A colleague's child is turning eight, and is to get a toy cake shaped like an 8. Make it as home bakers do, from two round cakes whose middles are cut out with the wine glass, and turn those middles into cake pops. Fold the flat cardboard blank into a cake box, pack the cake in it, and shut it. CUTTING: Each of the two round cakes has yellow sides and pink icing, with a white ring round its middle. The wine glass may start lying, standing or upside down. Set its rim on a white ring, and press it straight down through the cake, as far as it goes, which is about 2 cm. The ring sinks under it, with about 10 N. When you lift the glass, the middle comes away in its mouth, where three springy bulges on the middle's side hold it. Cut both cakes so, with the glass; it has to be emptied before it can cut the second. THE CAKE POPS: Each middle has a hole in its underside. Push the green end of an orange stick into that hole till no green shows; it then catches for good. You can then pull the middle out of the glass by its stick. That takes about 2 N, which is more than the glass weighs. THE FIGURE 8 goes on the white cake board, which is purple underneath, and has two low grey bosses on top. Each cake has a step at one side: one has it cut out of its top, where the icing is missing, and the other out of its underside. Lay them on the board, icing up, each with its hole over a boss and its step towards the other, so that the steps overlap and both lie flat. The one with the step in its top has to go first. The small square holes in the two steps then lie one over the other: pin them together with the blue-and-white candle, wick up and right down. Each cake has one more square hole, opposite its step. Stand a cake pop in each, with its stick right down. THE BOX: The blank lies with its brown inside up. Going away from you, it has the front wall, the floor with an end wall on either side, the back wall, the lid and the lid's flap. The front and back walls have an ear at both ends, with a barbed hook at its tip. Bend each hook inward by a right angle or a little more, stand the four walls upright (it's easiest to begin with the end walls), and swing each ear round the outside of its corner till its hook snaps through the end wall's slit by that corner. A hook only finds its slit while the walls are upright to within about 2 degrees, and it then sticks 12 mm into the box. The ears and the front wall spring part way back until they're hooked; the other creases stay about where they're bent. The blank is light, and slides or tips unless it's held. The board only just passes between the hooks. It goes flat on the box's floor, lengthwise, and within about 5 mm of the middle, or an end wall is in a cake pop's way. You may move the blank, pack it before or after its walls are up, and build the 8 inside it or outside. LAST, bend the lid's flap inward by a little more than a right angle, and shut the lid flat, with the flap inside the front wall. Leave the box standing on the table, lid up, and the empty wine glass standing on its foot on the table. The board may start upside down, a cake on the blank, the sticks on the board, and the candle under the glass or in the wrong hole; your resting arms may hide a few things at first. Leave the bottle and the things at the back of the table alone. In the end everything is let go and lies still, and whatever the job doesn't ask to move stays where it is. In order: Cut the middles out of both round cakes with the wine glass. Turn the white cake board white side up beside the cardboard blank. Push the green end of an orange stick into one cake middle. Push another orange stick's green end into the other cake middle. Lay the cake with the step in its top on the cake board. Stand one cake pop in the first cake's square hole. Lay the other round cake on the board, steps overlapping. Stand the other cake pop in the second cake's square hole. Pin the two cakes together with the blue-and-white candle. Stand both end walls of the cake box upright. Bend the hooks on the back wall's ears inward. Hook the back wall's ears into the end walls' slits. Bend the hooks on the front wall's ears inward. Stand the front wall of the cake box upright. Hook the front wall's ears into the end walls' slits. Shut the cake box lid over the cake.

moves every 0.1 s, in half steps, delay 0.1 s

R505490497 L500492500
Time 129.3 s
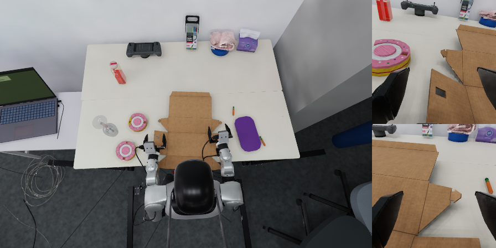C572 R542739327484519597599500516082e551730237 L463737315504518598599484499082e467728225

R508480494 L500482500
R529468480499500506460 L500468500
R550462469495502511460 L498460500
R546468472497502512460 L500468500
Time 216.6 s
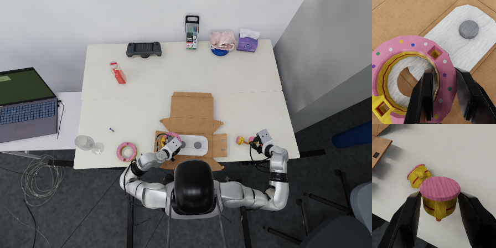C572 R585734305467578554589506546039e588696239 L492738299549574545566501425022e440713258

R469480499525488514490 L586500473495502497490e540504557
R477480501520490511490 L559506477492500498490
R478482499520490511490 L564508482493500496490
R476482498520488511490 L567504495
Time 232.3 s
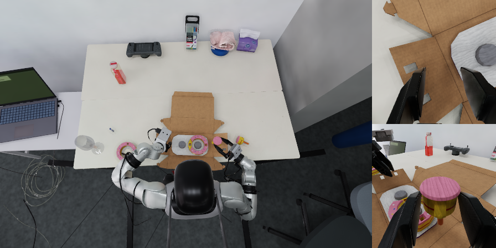C572 R537724303424505564565503576038e567721227 L475740307523585547590500457041e434702261

R430502502 L421482512506480499500
R453510499 L421484506506480499500
R474518498 L418484501506480501500
R488524497 L419482502508480502500e483456451
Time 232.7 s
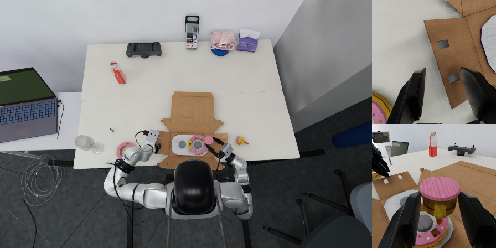C572 R528725303423505564564504577038e565723227 L461741304517587546594499467041e429697252

R492522498 L422482498508480502500
R492520498 L424484492510480502500
R492516498 L432482492510482500500
R492510498 L451476509514488501500
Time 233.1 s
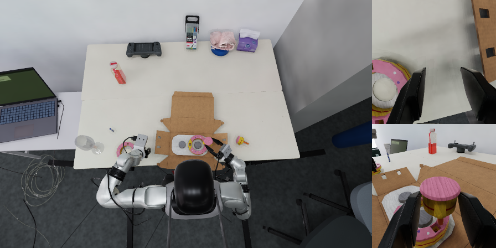C572 R528730303424505564564504576038e563723227 L446744296510590543598499480041e427691242

R492504498 L458472515516490504500
R492500498 L460478511511490505500
R492498498 L460486503509490504500
R492498498 L466484506509492504500e502510482
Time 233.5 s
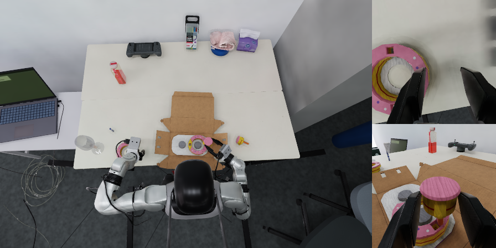C572 R528730303423505564564504576038e563723227 L441743295508589545599500484041e427689237

R492498498 L468486505507494504500
R492498498 L472486506507494504500
R496498499 L474490504505494503500
L478490505506494501500
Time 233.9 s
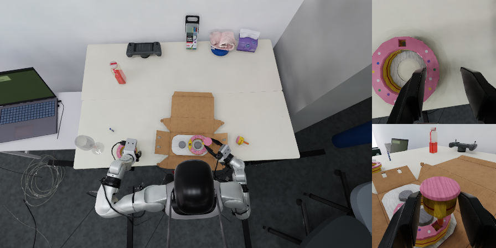C572 R527730303423505564564504577038e563724227 L437743293506589546599500487041e427691234

L476490505505494503500
L478490505505494503500
L484488508505496503500
L489488512506498501500
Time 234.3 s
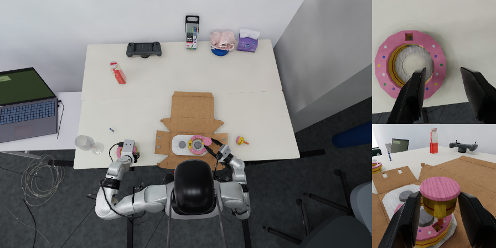C572 R527730303423505563564504577038e563724227 L434743292504589546599501490041e427691233

L491490510506498501500
L491490510506498501500
L491488510506498501500
L494490509
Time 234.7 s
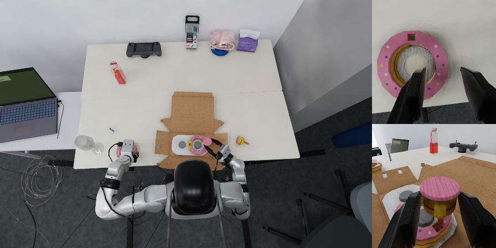C572 R527730303423505563563504577038e563724227 L434743293504589546599501490041e427691233

L497494505
L497498503
hold
hold
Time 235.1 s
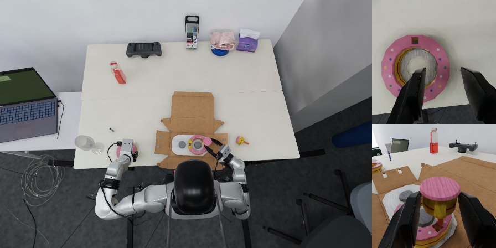C572 R527730303423505563563504577038e563724227 L433742293503588548600501491041e427691233

hold
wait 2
R496504499500500502490 L501518504
R492506498 L502536509
R494510499 L502546509
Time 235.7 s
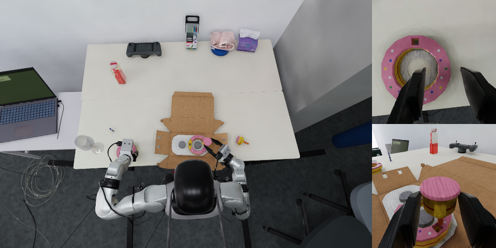C572 R527730303423504563564504577038e562724227 L433743294503587548600502490041e427691233

R496512499 L501548504
R500512500 L501538502
R500512500 L501530502
R500514500 L502518500
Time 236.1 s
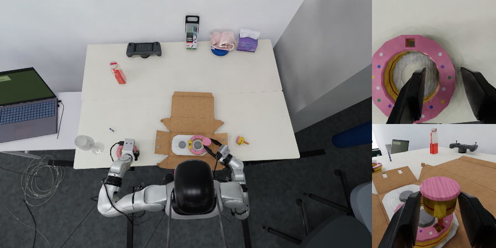C572 R526731303423504563564504577038e562724227 L433750296503588548600502491041e428694235

R499516498 L502510499
R499522498 L502504500502500500460
R498526500 L504500501502500499460
R498528500 L504500501502500499473
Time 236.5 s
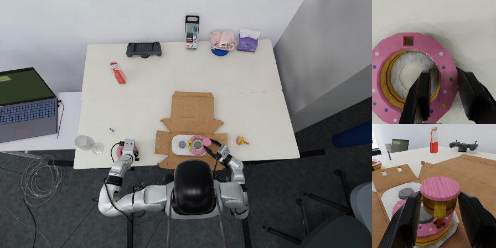C572 R526733303423504564564504577038e561725227 L433751296503588548600502491024e428695235

R499528498 L504500499500502500481
R499520498 L504500499500502500481
R499516498 L502500499500500500481
R499514498494500499528 L502488500
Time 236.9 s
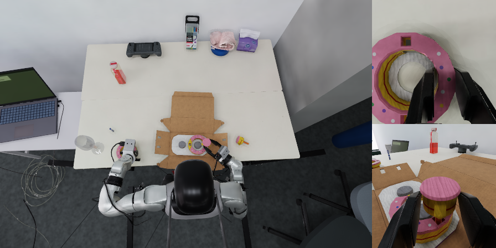C572 R526735303423502564564503577038e560725228 L433751296503587548600502490020e428695235

R499514498494500499528 L500474500
R499514498494500501525 L501452502
R499508498496500501506 L501434504
R511502488 L517436506500516498490
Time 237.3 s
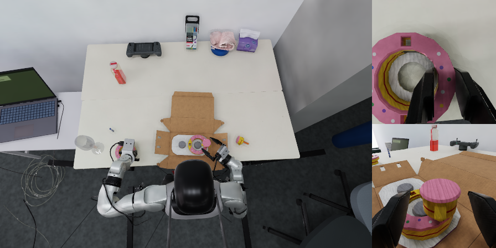C572 R526737303423504563563504577065e560725228 L433747295502588548600502491020e427693235

R523494479 L532446503500532498490
R543482467 L552466504500544498490
R555474459 L559480502502546500490
R541484466497496487460 L565490503502546500490
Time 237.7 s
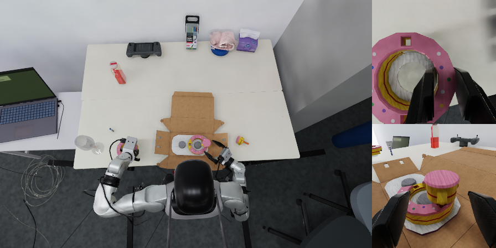C572 R531737298422506563563506577065e562723225 L439739295512588546596501473020e427687236

R524500475487492474460 L567494501502546500490
R509512479482488465460 L568498499500546500490
R509520479480488462467 L568500498500546498490
R508524483478490462479 L567502495499546498490
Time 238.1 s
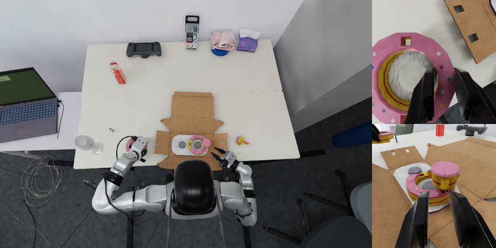C572 R534737293421521557559503581013e568718222 L451738296524588541585501447020e426684240

R508526485478490462495 L567504495498544500490
R504530491478490462500 L565506493498544500490
R503532495479490460500 L565512484494544499490
R500534498478488462500 L561520477489542502490
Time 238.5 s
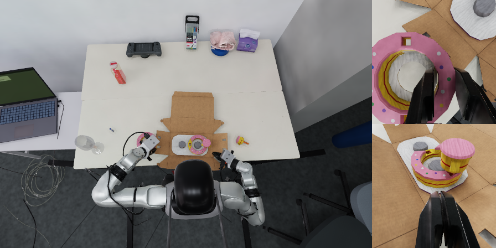C572 R535742290424545547553501585000e574713224 L463736297536586536567503426020e427682246

R500534498479488460500 L558516481491544504490
R502536500476490462500 L556514482492544506490
R504536499477490460500 L555512486495544505490
R506534499484496474500 L556510488497544505490
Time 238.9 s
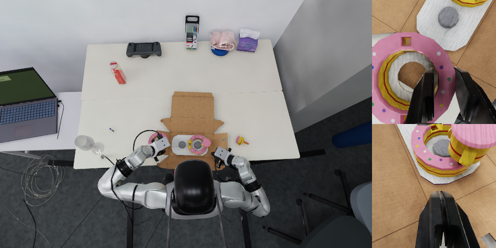C572 R534747291433566533545501589000e579712232 L476737295545586522544500410020e428689254

R507532496491500486500 L556508490497544503490
R506526499497502495500 L557506493497544503490
R507520504 L557508493497544503490
R505514505 L554512496499542504490
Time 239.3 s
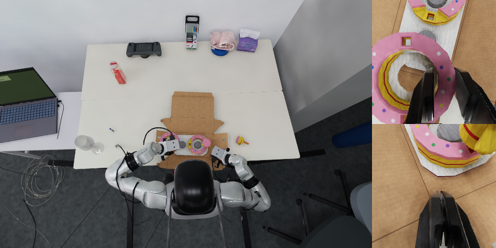C572 R534752289438574528544503590000e580712237 L487737294549587508517500401020e432694264

R504508507 L550516497499540504490
R507506506 L533514500500528502490
R509506504 L516522502500514502490
R509506504 L503526503
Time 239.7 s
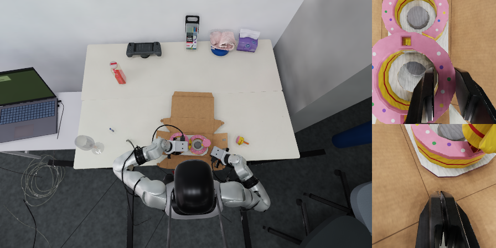C572 R534752290438573528543502590000e580713237 L495739293549587497497499400020e437696271

R509506504 L505522503
R509506504 L505518505
R509506504 L505516505
R510506502 L505516503
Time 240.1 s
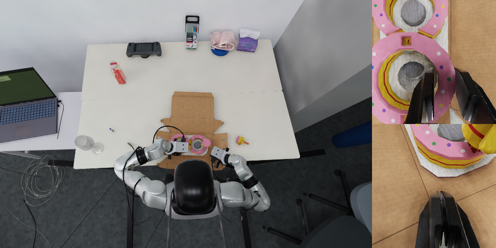C572 R533752290438573528543502590000e580713237 L495743293549587496495498400020e438698271

R510506502 L505516503
R510506502 L505516505
R510506502 L505516505
R510506502 L505512505
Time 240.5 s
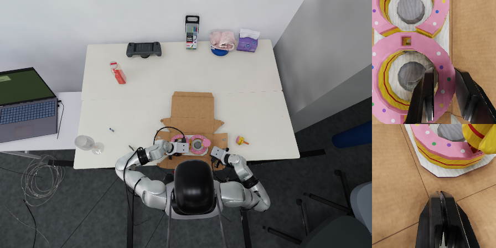C572 R533752290438573528542502591000e580713237 L496746293549587496495498400020e438699271

R510506502 L503506503
R510506502
R510506502
R510506502
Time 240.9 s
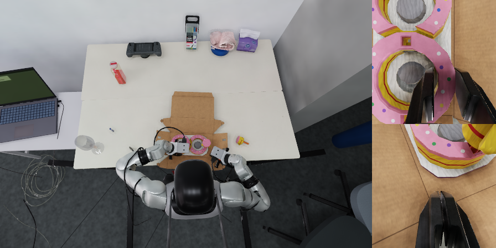C572 R533752290437573528542502591000e580713237 L496748293549587496495499400020e439700271

R510506502
R510506502
R510506502
R510506502
R510506502
R510504502
R510506502
R510504502
R510504502
R510504502 L503496503506500501490
R508504502 L505494503510502502490
R510504502 L508494502508502502490
R508504502 L510496502
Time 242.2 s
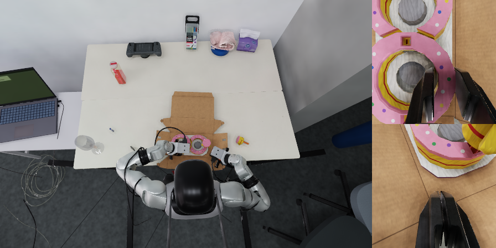C572 R533752290437573528542502591000e580713237 L497747293548588499495501400020e439700272

R508504502 L508500502
R508504502 L506502501
R508504502 L501506502
R510504502 L500508502
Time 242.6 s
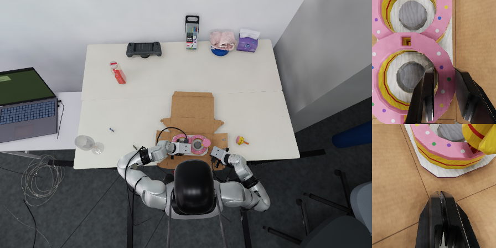C572 R533752290437573528542502591000e580713237 L498747293548588499494502400020e440700273

R508504502 L500508502
R507504504 L500508502
R507504504 L502508500
R508504502 L502508500
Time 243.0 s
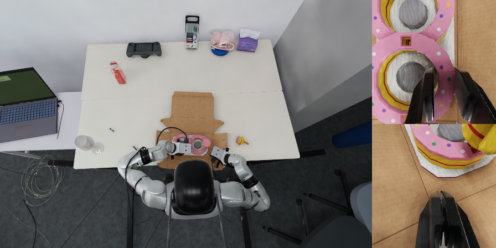C572 R533752290437573528542502591000e580713237 L498748294548588499494502400020e440701273

R508504502 L506504501
R508504502 L507504504
R507504504 L511502505
R507504504 L511500507
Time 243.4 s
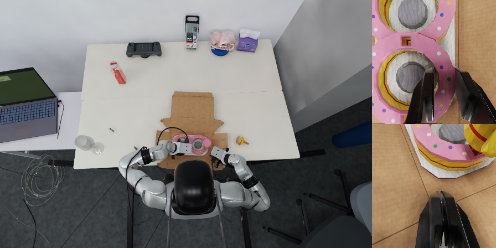C572 R533752290437573528542502591000e580713237 L499749294548588499494502400020e441702273

R508504502 L510500509
R508504502 L508500508
R508504502 L507500506
R507504504 L503500505
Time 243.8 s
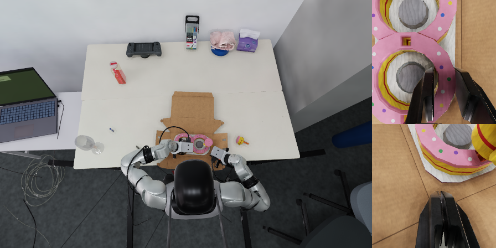C572 R533752290437573528542502591000e580713237 L501749295548588499494502400020e443702275

R507504504
R508504502
R508504502
R508504502
R507504504
R507504504
R508504502
R508504502
R508504502
R507504504
R507504504
R508504502
R508504502
R508504502 L500498500500500500514
R507504504 L500498500500500500514
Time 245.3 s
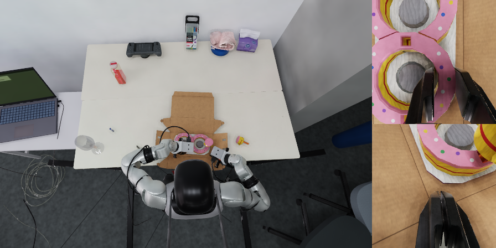C572 R533752290437573528542502591000e580713237 L501749295548588499494502400020e443702275

R507504504 L500500498500500500512
R508504502 L499502496
R508504502 L499502496
R508504502 L499502496
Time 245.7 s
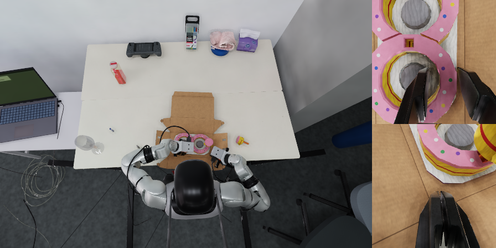C572 R533752290437573528542502591000e580713237 L502749296548588500494503400033e443702275

R507504504
R507500504 L499500498
R508496502 L500496498
R510484500 L500492498
